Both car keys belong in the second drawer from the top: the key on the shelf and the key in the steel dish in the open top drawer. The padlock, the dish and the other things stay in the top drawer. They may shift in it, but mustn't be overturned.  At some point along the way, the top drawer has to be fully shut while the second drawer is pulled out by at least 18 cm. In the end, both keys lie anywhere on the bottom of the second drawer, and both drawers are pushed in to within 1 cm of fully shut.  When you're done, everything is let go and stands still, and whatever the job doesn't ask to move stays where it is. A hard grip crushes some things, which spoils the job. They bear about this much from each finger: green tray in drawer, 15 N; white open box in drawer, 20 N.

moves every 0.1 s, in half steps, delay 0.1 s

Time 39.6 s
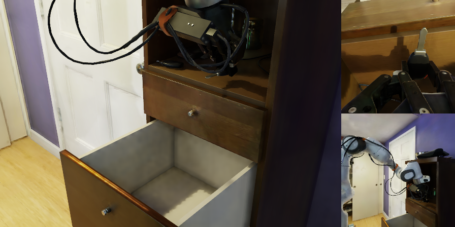C525 R526561439530592526435500576032e414461364

R388488437490514512490
R411490451493512508490
R411500455491514508490
R409512457491516510490
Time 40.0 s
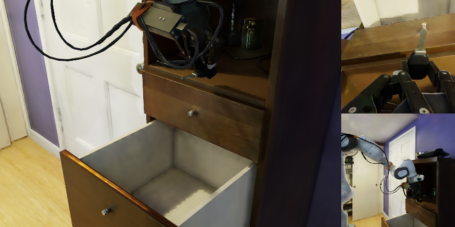C525 R515560433528593522438500579032e404459361

R413516462491514510490
R418534468490514512490
R422550473489514513490
R433552479492514512490
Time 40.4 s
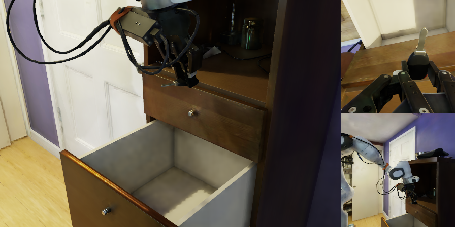C525 R505565429525595517442500582032e397458360

R443564486492514512490
R454572492492512512490
R462582501490512512490
R476564503494510506490
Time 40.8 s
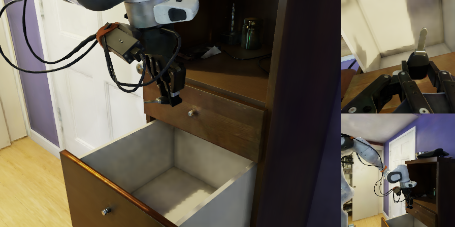C525 R496576426518598512447499585032e398458361

R483570507494510506490
R483576507494510506490
R481586507491510508490
R486568506492508506490
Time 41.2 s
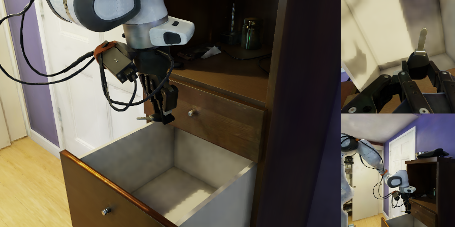C525 R493585427514598510450498586032e404459363

R491574508494506505490
R496578507495506503490
R498588508495506503490
R498570506495506503490
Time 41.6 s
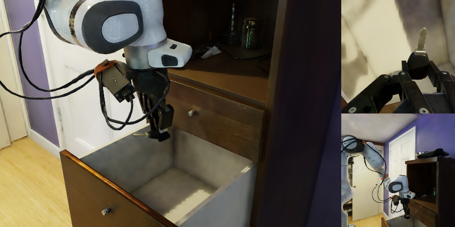C525 R491597427511599507451499587032e413461365

R505574506497506503490
R513578506
R518588508
R516572509
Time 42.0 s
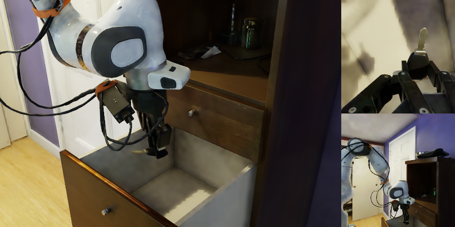C525 R490608427510599506452499588032e422464368

R515578513
R517582518
R519590519
R515574517
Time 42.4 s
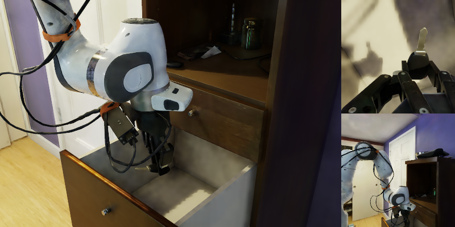C525 R491621427510599507453499588032e434470372

R516580516
R518584516
R520588515
R517576514
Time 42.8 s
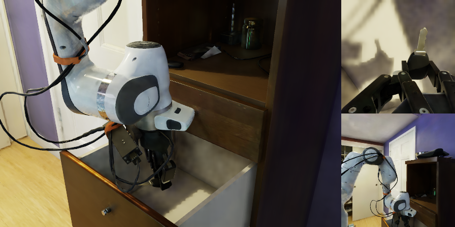C525 R492631428509599507453498588032e441476377

R517570514
R517560514
R517550512
R515544511
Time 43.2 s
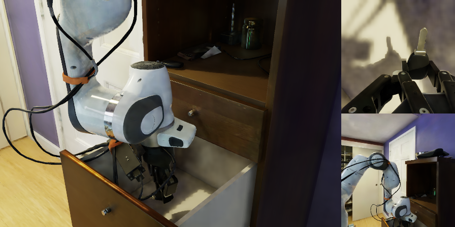C525 R493641429509599507453498588032e447483382

R512536510
R510526509
R508520507
R508520507
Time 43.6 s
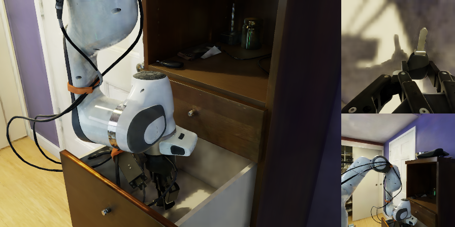C525 R494646430509599507453498588032e450487385

R508520507
R508522507
R508522507
R508518507
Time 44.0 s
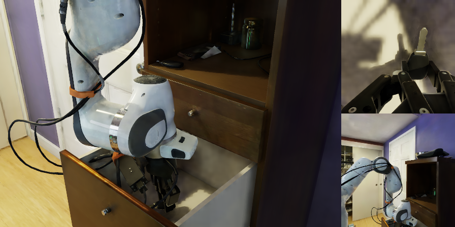C525 R494648430509599507453498588032e451489387

R506512506
R507508504
R505504504
R505502504
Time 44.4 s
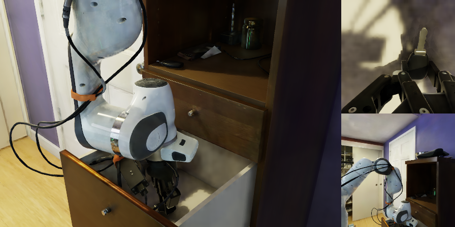C525 R495650430509599507453498588032e451490387

R505502504
R503502505
R501502503
hold
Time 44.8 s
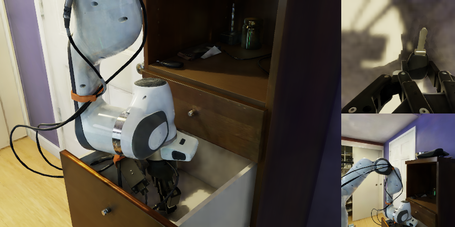C525 R495650431510599506454499589032e451490388

hold
hold
hold
hold
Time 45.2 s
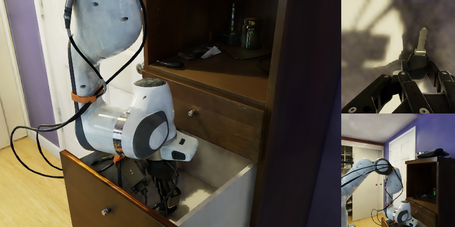C525 R495650431510599506454500589032e451490389

hold
hold
R498500499500500500514
R498500499500500500514
R498500499500500500514
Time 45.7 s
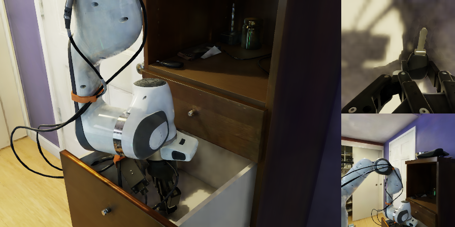C525 R495650431510599506454500589037e451490389

R498500499500500500509
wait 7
R497468497
R493438496
R488392492
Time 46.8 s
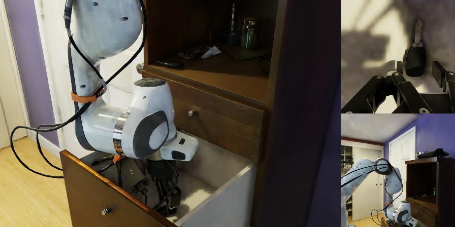C525 R496650431510599506454500589046e450489388

R481356488
R477328480
R473318473
R474364469
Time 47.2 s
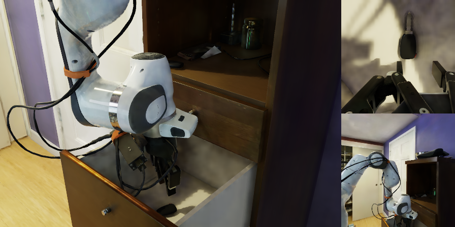C525 R495630433511599506455499589046e442478379

R472370468
R469370471497494501500
R472366481502486501500
R478360485503480499500
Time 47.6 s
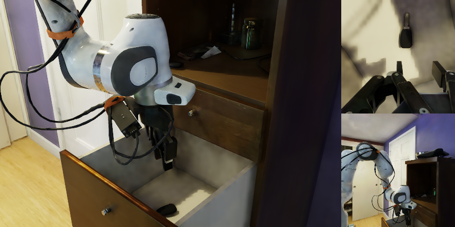C525 R493614431511599506454499589046e430468371

R481370488506470495500
R482382492507462492500
R484396497509454490506
R487406502512450489506
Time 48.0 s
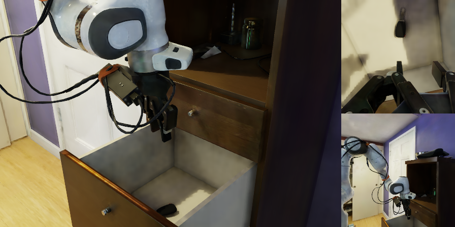C525 R492596433512599511443498582047e415461366

R488412505512448489506
R488414511514446490500
R488414513514446490505
R489414515514444490500
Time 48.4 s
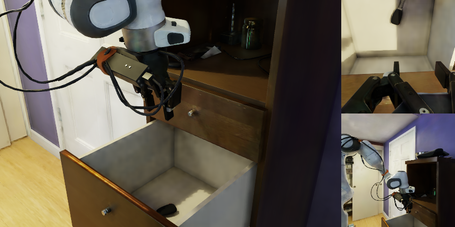C525 R491582435513597522422497562054e403459362

R490412518514444488505
R491410520516444488500
R494410525518444489500
R495412530518444489500
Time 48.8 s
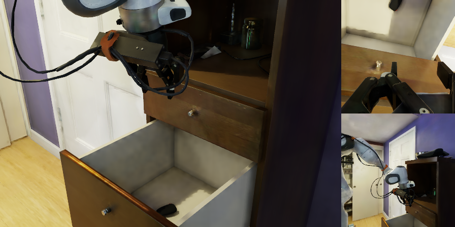C525 R491572437512595530409498542059e397458359

R497420535518444491500
R498426539518444491500
R501436544519444491500
R501444549521444492500
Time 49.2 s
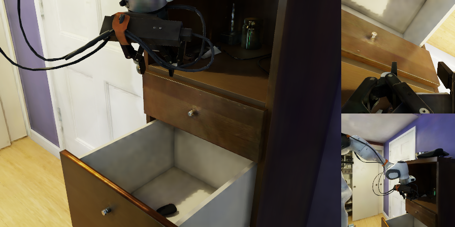C525 R490562441507592538401501517059e394458356

R502452553522444490500
R505458556522444490500
R510464562521444492500
R513466565521446492500
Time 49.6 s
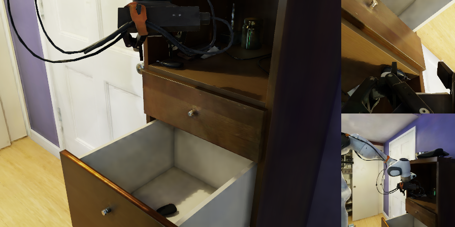C525 R489555447500588547401505491059e396458355

R534480573519456493500
R551492583516464495500
R559514586511476497500
R558530581509484499500
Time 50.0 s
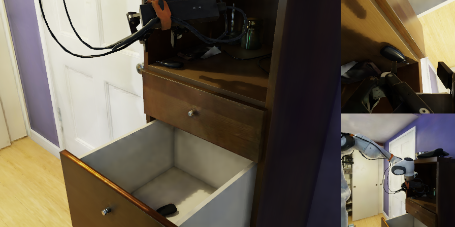C525 R492552455493586551405509471059e402458358

R547530565508490500500
R534534553508494500500
R525530541507496498500
R518526535508498496500
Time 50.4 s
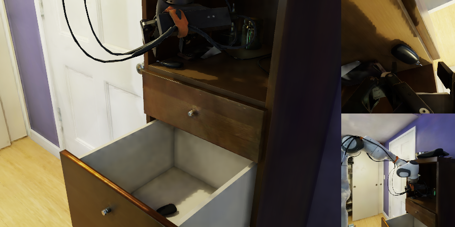C525 R496558462489585551406507467059e411460365

R516516530508498494500
R516514528508498494500
R515512526508498494500
R516512524510498495500
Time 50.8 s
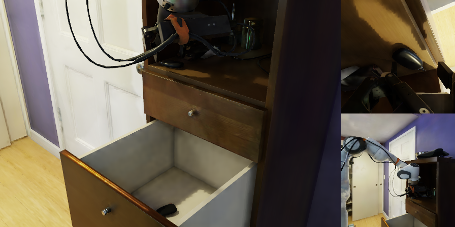C525 R496562465489586551406507467059e414461367

R516510524509500497500
R514510521508500496500
R514512521508500496500
R514512523508498494500
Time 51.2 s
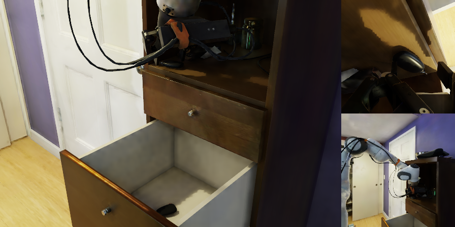C525 R496564466488585551406507467059e415461368

R514508521508498494500
R515504519508498494500
R514502517508500496500
R514502517508500496500
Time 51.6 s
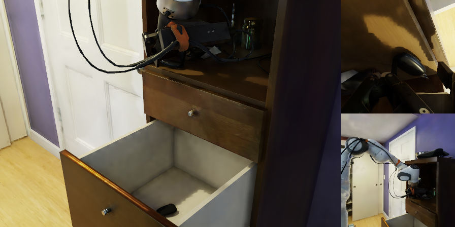C525 R496565466489585551406507467059e416462368

R514502517508500496500
R514502517508498496500
R513502512506498495500
R510500507
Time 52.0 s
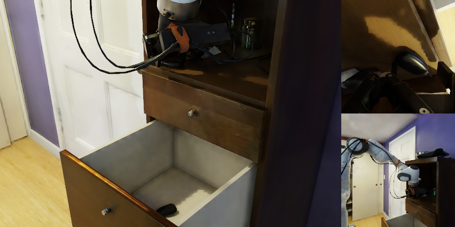C525 R497565468489584553406509467059e416462369

R507498504
R504496501
R503494499
R501496496
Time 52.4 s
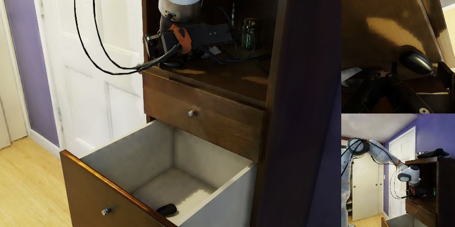C525 R498566469490584554406511466059e417462370

R499498496
R497500497
R497500497
R497500497
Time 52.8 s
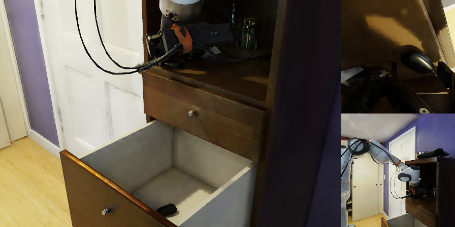C525 R498565469490584554406511467059e417462369

R497500497
R497500497
R497500497
R497500497
R497500497
R497500497
R497500497
R497500497
R497500497
R498500493
R501500490
R501498490
R500498492
R497496495499500502460
R497496497499500502460
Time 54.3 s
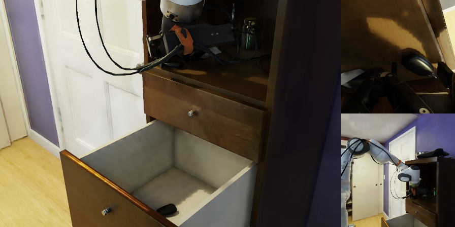C525 R499566468490584554406511467056e417462369

R497496497500500500460
R499496497500500500460
R499498497500500500460
R499500497500500500463
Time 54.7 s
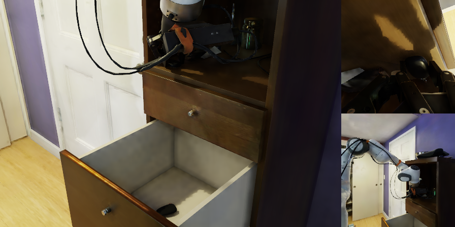C525 R499565468490584554406511467036e417462369

R499500497500500500464
R501500498500500500464
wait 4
R511498493500514500490
R521496486500530500490
R529496482500544500490
R530496484501552498490
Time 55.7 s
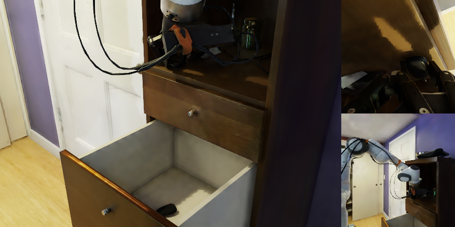C525 R500565466493584554404510473036e416462368

R525498487501556498490
R519498491501556498490
R517498493501558498490
R517498493501558498490
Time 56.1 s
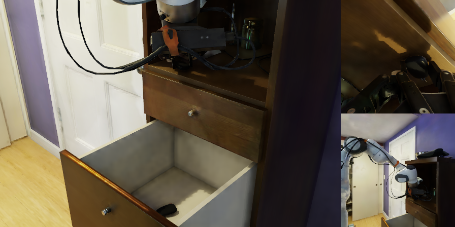C525 R505565463507584554400510498036e413461367

R517498493499556497490
R518498491499556497490
R519496491499556497490
R519496491501556498490
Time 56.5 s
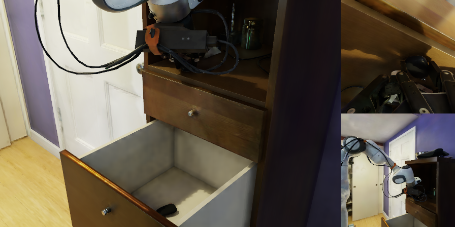C525 R508565461522584549404509526036e412461367

R519496493501552496490
R516496497503550497490
R511496499503540497490
R514496496503540497490
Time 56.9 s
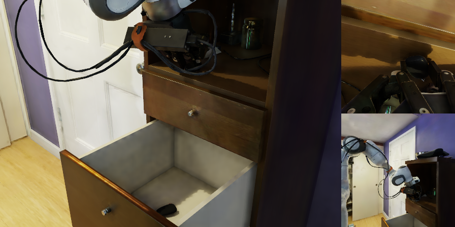C525 R510565459534585541413511549035e411460366

R519496493503542497490
R519498493505536497490
R513498500505522497490
R506498506504512499490
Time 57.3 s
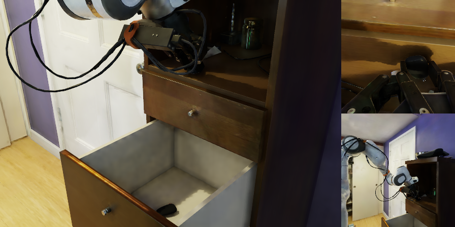C525 R512565457541585533425511565035e412460366

R503498509504506499490
R503496511
R503496511
R503496511
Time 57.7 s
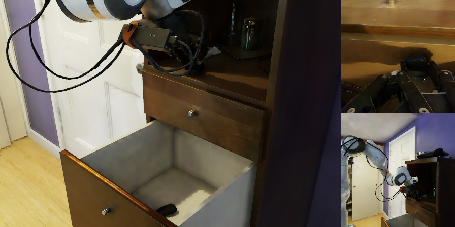C525 R512565456542585533426510567035e412460366

R503496509
R503498509
R502500507
R503502505
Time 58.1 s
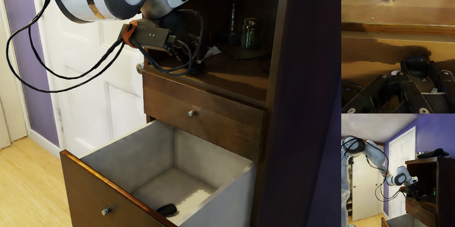C525 R512565457543584533427510567035e412460366

R503502503
R503502503
R503502503
R503502503
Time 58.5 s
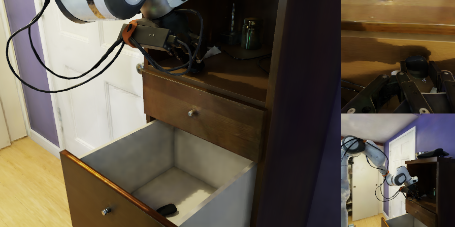C525 R512565457543584534427510567035e412460366

R503502503
hold
hold
hold
hold
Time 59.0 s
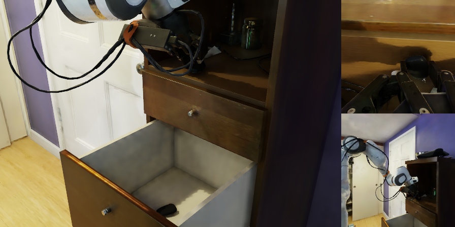C525 R513565458543584534427510567035e412461366

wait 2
R498500499500500500519
R498500499500500500519
R498500499500500500519
R499500497500500500513
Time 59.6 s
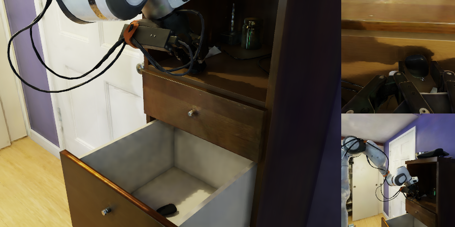C525 R513565458543584534427510567045e412461366

hold
hold
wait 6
R497502501498484506500
R499504502494470513500
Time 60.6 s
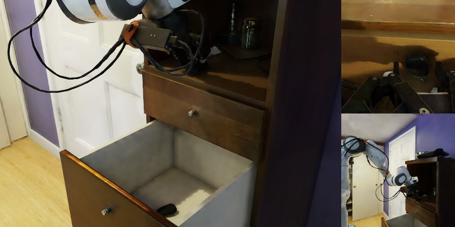C525 R513565458542584534426510567054e412461366

R498506506491458520500
R496508511490452524500
R497506518492454525500
R500508521493458521500
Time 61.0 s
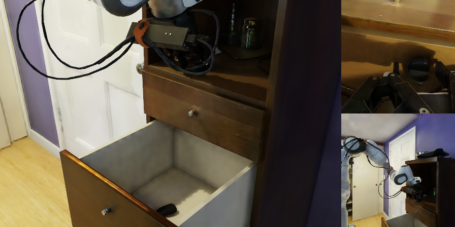C525 R512566456527589537414505551054e413461367

R500510521497470516500
R500508521499482510500
R498506518500490508500
R495504517500494506500
